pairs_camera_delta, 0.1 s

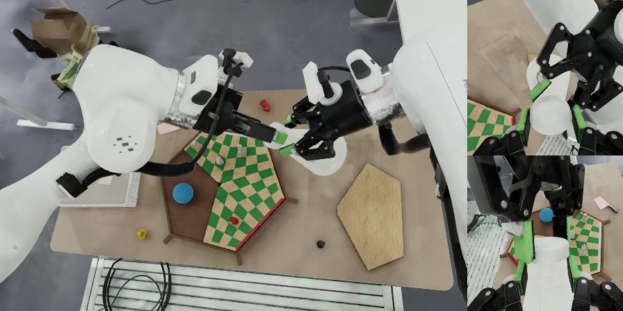R 103 -33 570, -74 33 58, -2 -88 47, 48. L 79 -42 554, 85 23 47, 40 31 -86, 52. Camera 853, -19 -34 -92

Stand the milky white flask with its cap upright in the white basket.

R: grip=-40 | L: position x=+0 y=+2 z=-1 rotation rx=-14.9 ry=-4.3 rz=-8.2 grip=-40
